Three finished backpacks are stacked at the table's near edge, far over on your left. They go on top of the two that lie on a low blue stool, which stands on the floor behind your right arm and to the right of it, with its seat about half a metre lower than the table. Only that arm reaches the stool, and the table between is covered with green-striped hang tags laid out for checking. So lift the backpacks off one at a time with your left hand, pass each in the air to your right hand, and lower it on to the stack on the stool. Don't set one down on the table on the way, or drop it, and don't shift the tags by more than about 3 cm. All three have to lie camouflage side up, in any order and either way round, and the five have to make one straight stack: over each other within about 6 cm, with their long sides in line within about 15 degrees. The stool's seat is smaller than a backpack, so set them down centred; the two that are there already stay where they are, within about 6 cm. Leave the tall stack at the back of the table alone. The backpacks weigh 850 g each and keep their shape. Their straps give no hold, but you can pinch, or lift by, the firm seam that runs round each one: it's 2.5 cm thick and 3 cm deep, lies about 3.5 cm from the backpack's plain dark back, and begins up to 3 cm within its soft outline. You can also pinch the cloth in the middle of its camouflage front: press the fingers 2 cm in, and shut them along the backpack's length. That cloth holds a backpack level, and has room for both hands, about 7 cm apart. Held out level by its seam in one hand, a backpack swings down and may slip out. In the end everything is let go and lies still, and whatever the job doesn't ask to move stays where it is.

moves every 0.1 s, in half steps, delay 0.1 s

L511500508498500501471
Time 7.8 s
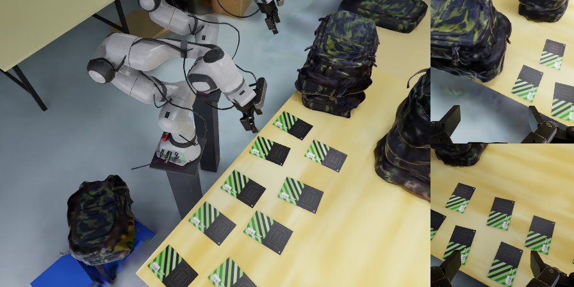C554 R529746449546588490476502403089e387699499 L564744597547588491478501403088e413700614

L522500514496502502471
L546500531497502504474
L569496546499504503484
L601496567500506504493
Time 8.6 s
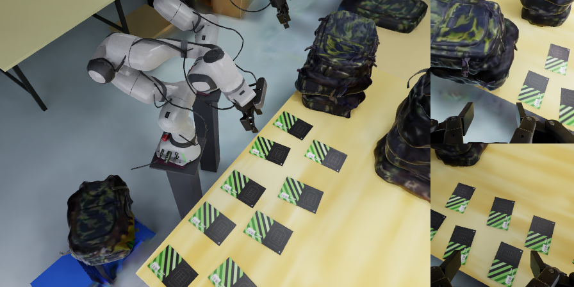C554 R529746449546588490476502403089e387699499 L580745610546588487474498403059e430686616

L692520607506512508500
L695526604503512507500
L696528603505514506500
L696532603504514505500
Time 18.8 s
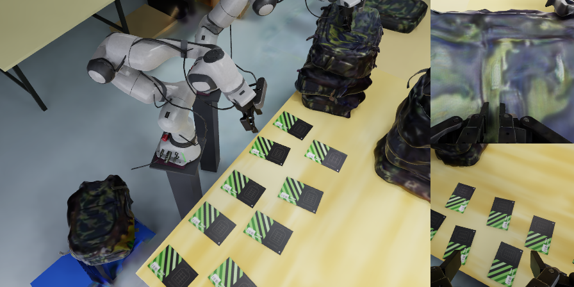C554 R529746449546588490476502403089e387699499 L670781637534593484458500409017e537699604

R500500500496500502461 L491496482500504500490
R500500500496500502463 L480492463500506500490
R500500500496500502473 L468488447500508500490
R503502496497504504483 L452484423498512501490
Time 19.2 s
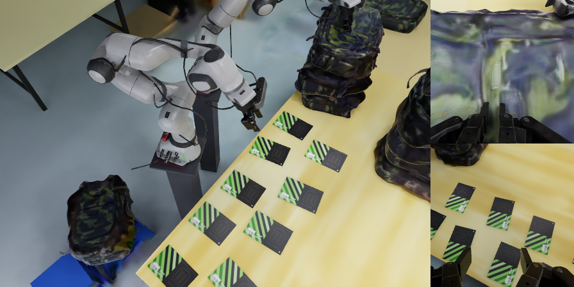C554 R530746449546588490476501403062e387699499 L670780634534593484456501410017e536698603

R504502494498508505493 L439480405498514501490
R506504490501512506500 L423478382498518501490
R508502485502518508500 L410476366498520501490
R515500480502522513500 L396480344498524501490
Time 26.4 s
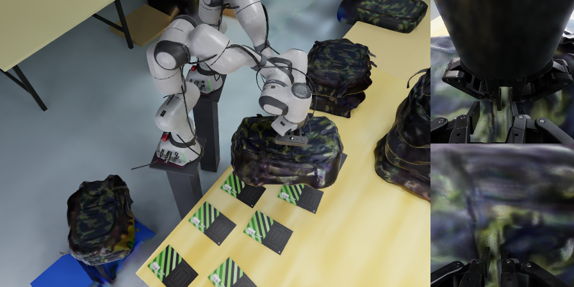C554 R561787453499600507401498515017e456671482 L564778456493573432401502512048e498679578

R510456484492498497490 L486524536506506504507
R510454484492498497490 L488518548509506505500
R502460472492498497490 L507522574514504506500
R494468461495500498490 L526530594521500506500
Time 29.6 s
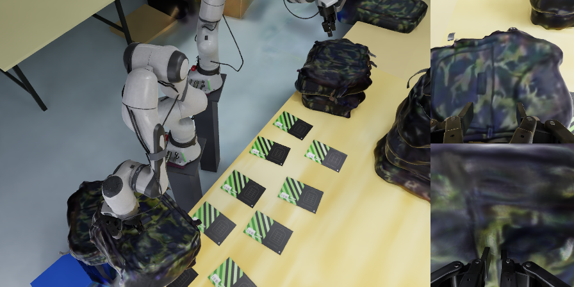C554 R403814373501600500441501581017e440674459 L645777631541588478453499412059e512680609

R301542581500522504490 L528606586506494508500
R308544595500522504490 L522598565506498508500
R318552606499520503490 L517588539505502511500
R324560614499520503490 L509582522505506511500
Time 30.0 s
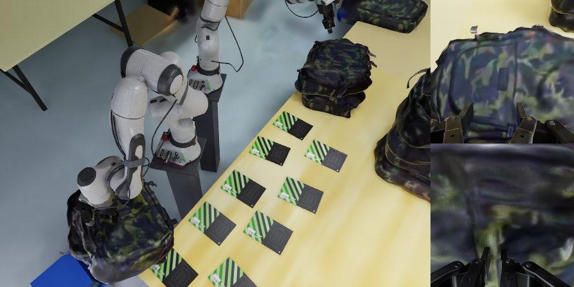C554 R376822388501600500455500589017e436677452 L649781644544587480460500408059e517683612

R329576616500518504490 L504578513506506513500
R333590614500516504490 L501576511506508513500
R340608606502514504490 L500576509506508513500
R344622600502512504490 L498578510506508513500
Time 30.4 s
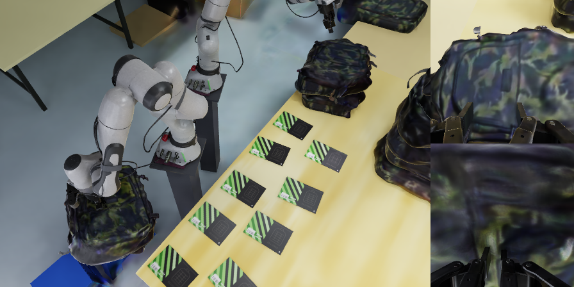C554 R355833408500600499469501595017e427683444 L650782645545587480460500408059e519684613

R349638596502510504490 L497576508504506513500
R354650593501508502490 L495566507503504512500
R361662589501506502490 L494550505503504510500
R367670587501506502490 L494528501501502506500
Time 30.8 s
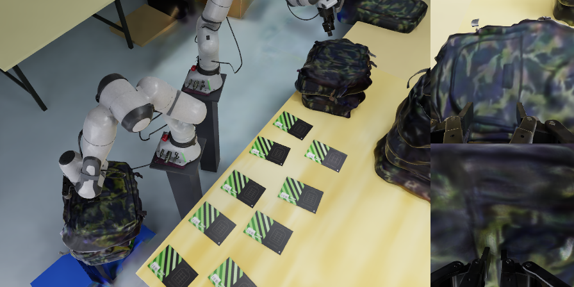C554 R337852426500600500479500598017e410697435 L651789647542589481458500409059e522686613

R377666577499504503490 L495508498
R388660567497502504490 L496496495
R405640552 L494492496
R417620540496498502490 L494492496
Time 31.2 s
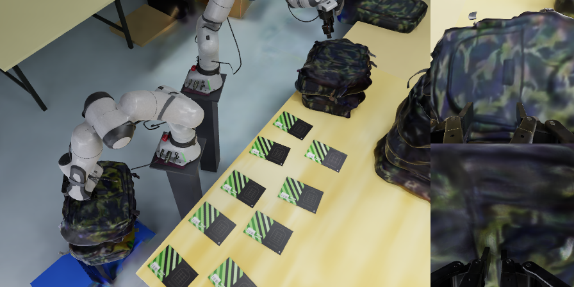C554 R324875440500600502486498599017e392716433 L651792647540590481457500410059e524688613

R433592526496496502490 L492494497
R443568514495494504490 L493496495
R457542503495494503490 L493496495
R468522498495492503490 L494496496
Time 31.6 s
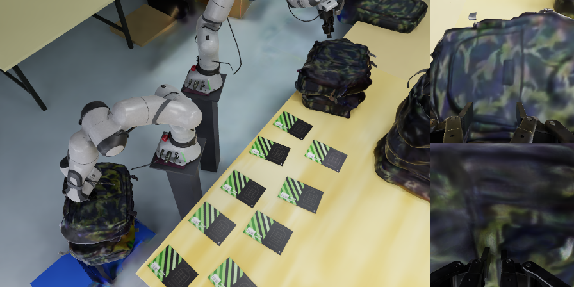C554 R317889446500600502488498599017e383729436 L651792647540590481457500410059e524688613

R473508495496492502490 L494498496
R479502497496492502490 L492500497
R483500497496492502490 L492502497
R485502501496492502490 L495502498
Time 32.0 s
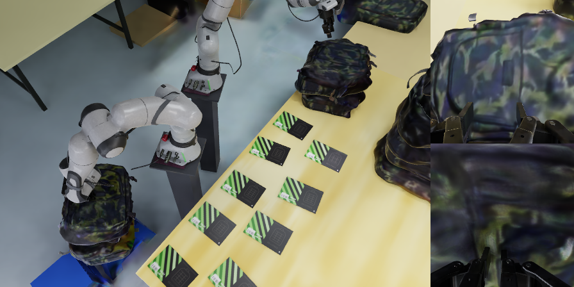C554 R315890445500600501488499599017e382732436 L650791647540590481457500410059e524688613

R487502502498494501490
R490504503
R496504502
hold
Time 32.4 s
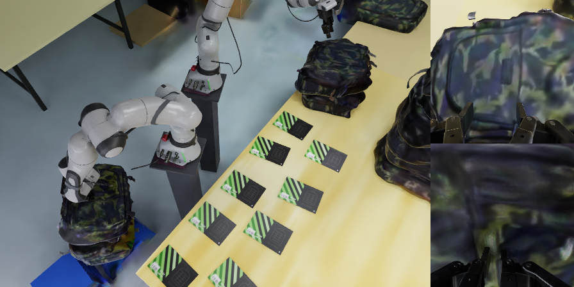C554 R314890446499600501485499599017e382732436 L650791647539590481458499409059e523687613

hold
R503500496
hold
hold
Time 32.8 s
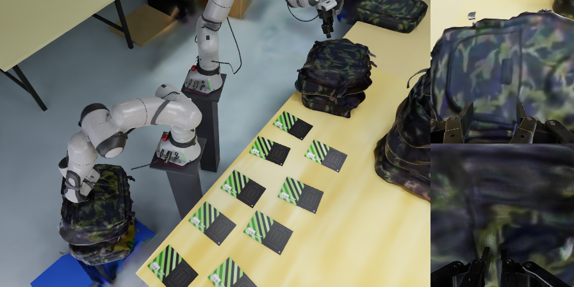C554 R314891445499600501485499599017e382733437 L650791646539590481458499409059e523687613

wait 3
R500504500 L505504497502500499500
R498510501 L509510496503502501500
R492524502 L517520489
R487536500 L526532485503502501500
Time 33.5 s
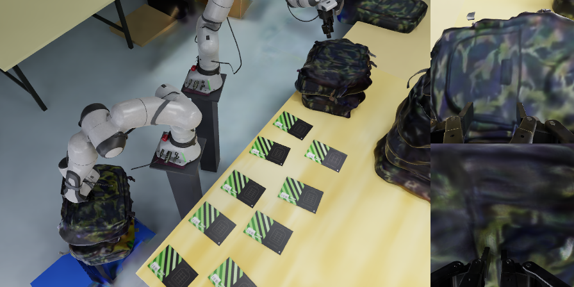C554 R314891445499600500485500599017e381734437 L650791646539590481457499410059e524687613

R479556502500500496490 L539548479504504503500
R473570500 L549562476504504505500
R464580500501502493490 L564576471504506505500
R459588502502502490490 L575586471504506505500
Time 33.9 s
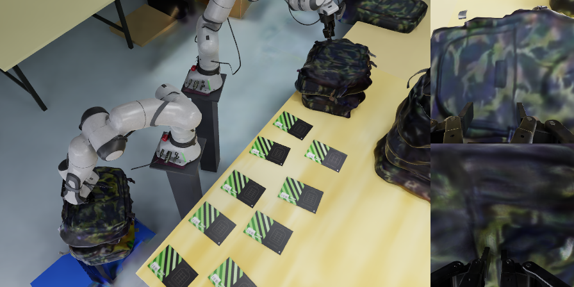C554 R312897444501600499484501599017e380739437 L652796641537591480455499411059e527690612

R454590502505502487490 L581594470504508505500
R449590505508502485490 L583600473504508505500
R445588506509502482490 L578596478504506503500
R444586505509502482490 L572590483504504503500
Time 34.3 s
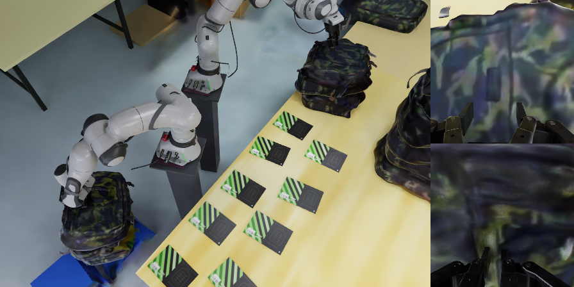C554 R307908443508600498484503599017e377753439 L659808634534592480452499413059e535697611

R450578507509502482490 L562576490
R456572506509502482490 L553566494503504501500
R464562508509502487490 L544550499
R469554509512502492490 L537540502
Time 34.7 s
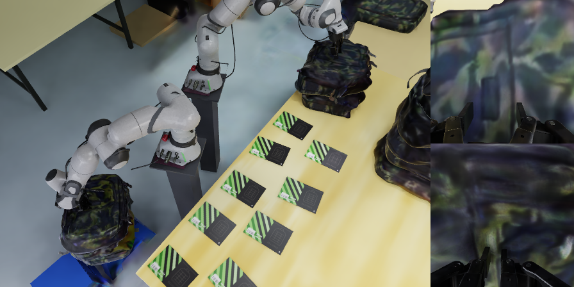C554 R302915443518598499484504599017e375767445 L665818631532593481450499413059e541705611

R476542510512502497490 L529528506
R485532510511502499490e503556534 L523520507
R490526512509502500490e502538523 L520514508
R494520512509502500490 L519512506
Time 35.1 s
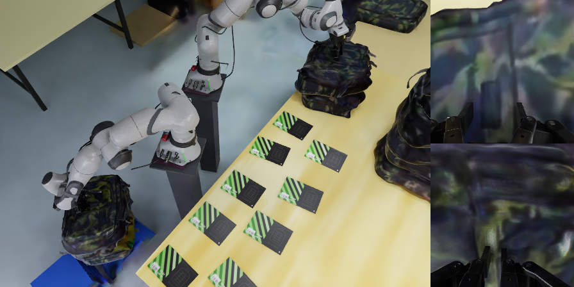C554 R299919442521598500484504599017e375776450 L666820631531593481449499414059e543708611

R497518512507502501490 L517514507
R500518513507502501490 L517514507
R502516513507504501490 L514514506
R502512513506502499490 L510512506
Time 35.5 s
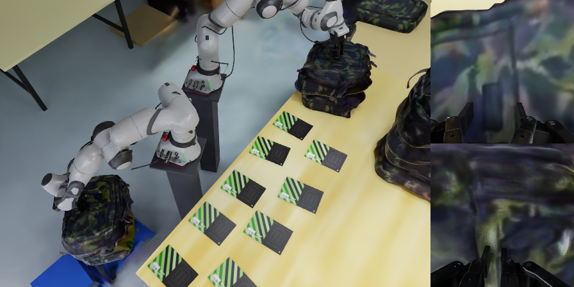C554 R298920442521598501484502599017e375778451 L668821631532593481449500414059e544709611

R503512512 L507506505
R503512512
R503512512
R505512511 L497502499
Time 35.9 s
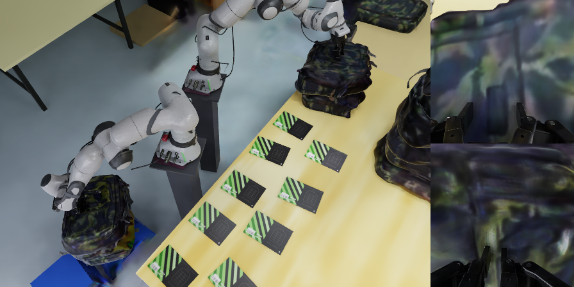C554 R298920442521598502484501599017e375779452 L669822632532593481449500414059e545711611

R505512511 L495502498
R507512510 L495502498
R507512510 L495502498
R507512510 L495502498
R507512510 L495502498
R507512510 L495502498
R507512510 L495502498
R509512509 L495502498
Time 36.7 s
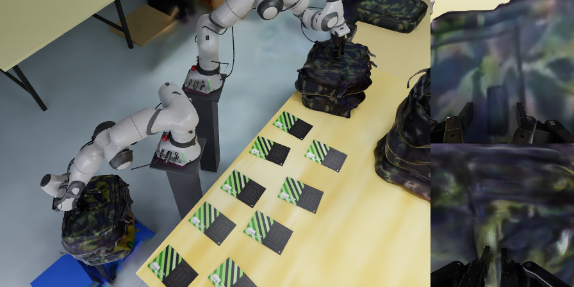C554 R297920443521598503484501599017e375779452 L669822632532593481450500414059e545711611

R509512509 L495502498
R508512507 L495502498
R508512507 L495502498
R508512507 L495502498
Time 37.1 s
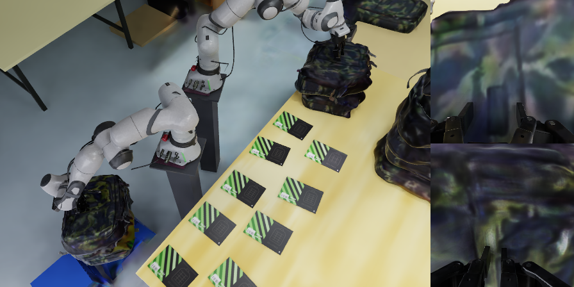C554 R297920443521598503485501599017e375779452 L669822632532593481450500414059e545711611

R508512507 L495502498
R508510507501500502532 L496512497
R510510506501500502532 L496522497
R510508506501500502532 L496530497
R511508499500500500523 L499534498
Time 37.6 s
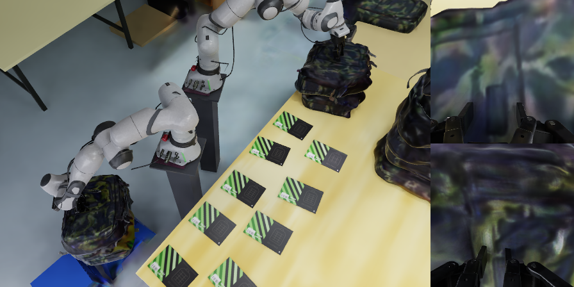C554 R297920444521598504485499599031e375779453 L669823632532593481450499414059e545711611

R514500491498500501514 L500534500
R515494484e495470489 L503536501
R516478479e491450482 L504538500
R516464479 L504540500
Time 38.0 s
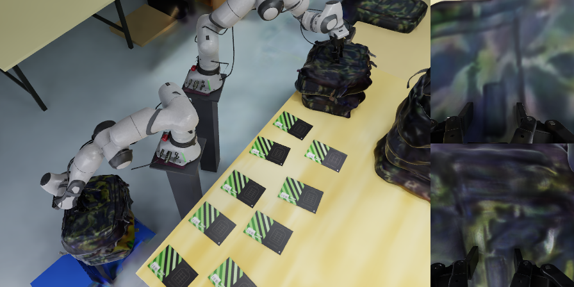C554 R296920446521598506485498599050e375778453 L668826632531593480450499414059e546713612

R518440478494500501500 L504542500
R520422477493500499500 L504542500
R526402476493498499500 L504542500
R537388475495496498500 L504544500
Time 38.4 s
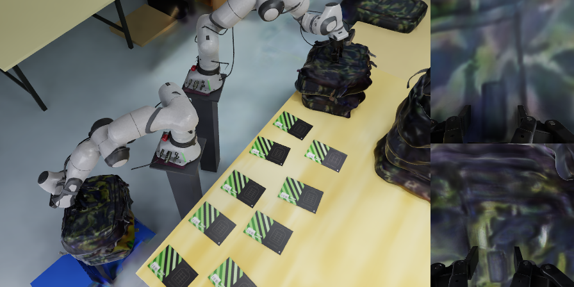C554 R294914446519598505486497599050e373772451 L668828632531593481450499414059e547714612

R549374472495494498500 L504546500
R559362471494492496500 L504546500
R568354471494490496500 L504550500501500497460
R574348473495490498500 L504556500501500497460
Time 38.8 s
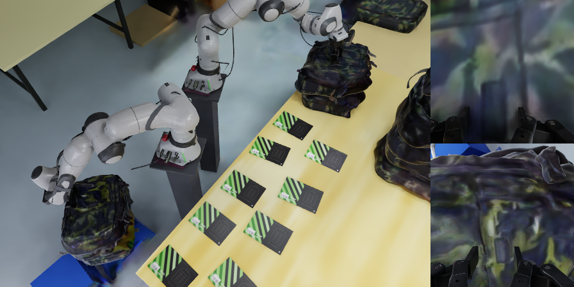C554 R293899443517598505487498599050e373757447 L668829632531593481450499413058e547715612

R581350474495488498500 L504556498501502497460
R587352473495488498500 L499558489500502500460
R593354473496486500500 L497560488500502500462
R597358471494486501500 L495562485501502502471
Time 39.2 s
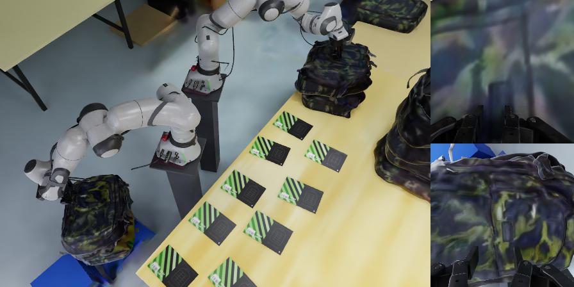C554 R295880440515599505485497599050e377738442 L669828634533592481450500413024e547715613

R599366470494484501500 L493562486501502502481
R602372468494484501500 L493560486501502502482
R599388470494484501500 L493560486501502502482
R597400471492486502500 L493560486501502502482
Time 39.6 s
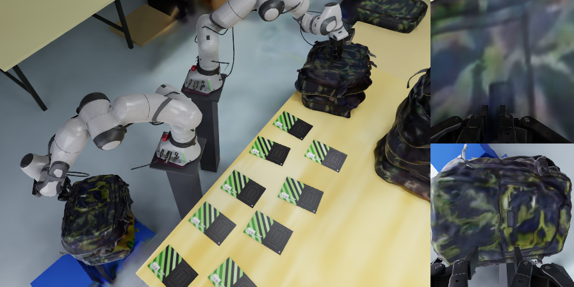C554 R300862436512599505482497598049e384721440 L670828634533592481451500413017e547715613

R591418476492486502500 L493546486
R585430479494488501500 L493530486
R579446484493488499500 L493512486
R571458486495490498500 L493492486
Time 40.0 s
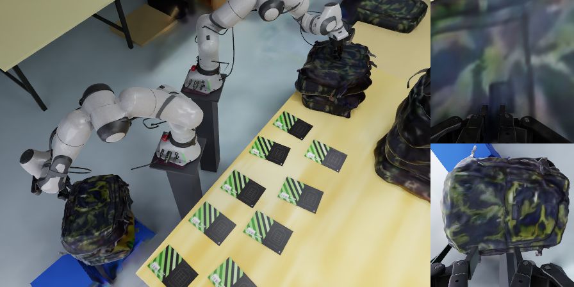C554 R305851433510599505479497598049e391711439 L670828634533592481451500413017e547715613

R565472491495490498500 L493470486
R557482494495492498500 L493450486
R553488494495492498500 L493428486
R551490495495492498500 L493406486
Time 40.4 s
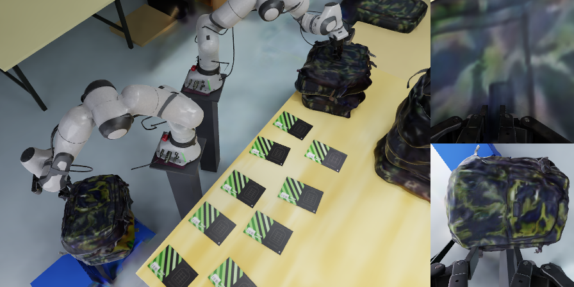C554 R307848432509599505478497598049e394707439 L669828633532593481450500413017e547714613

R549490492494492496500 L497390488
R549490492494492496500 L503376492
R548492493496494495500 L505376497502498495490
R542498500496496495500 L504384500502496495490
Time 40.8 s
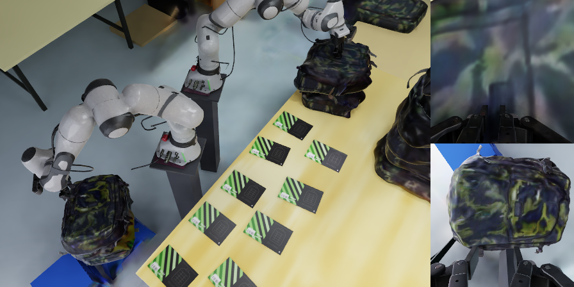C554 R309846431508600504476498597049e395705440 L668822632529593480448498414017e545712613

R535504508 L504404503502496495490
R522510514 L504422503502496495490
R511510513 L503436501502496495490
R501508506 L504440500504496494490
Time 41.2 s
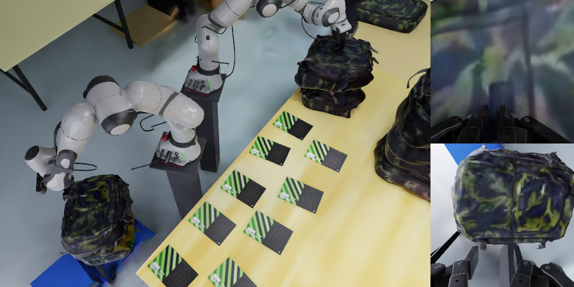C554 R314846431510599503474500597049e397703440 L668817632529593479448497414017e543709612

R496504500 L506440499504496494490
R492504497 L509436500503496492490
R492502497 L509440500503498492490
R492502497 L504454500502498495490
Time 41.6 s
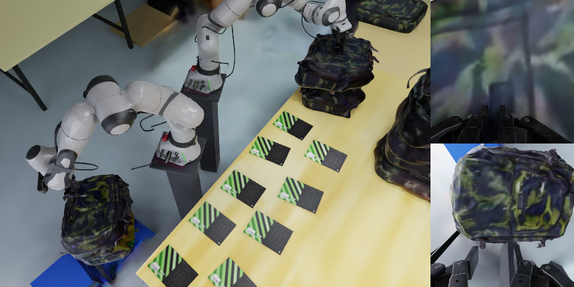C554 R314846432511599502475500597049e397702440 L668814632530593480449498414017e543708612

R494502496 L501474502
R494502496 L498496501
R494504496 L498510501
R495504498 L503514501
